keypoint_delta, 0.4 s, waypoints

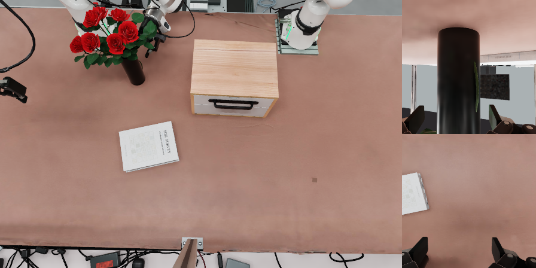R -540 619 310, -3 100 1, -100 -3 0, 89. L -287 921 694, -36 16 -92, 93 0 -37, 89. Camera 1045, 0 95 32, 100 -1 0

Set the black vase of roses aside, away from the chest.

L478511448501503500501502500
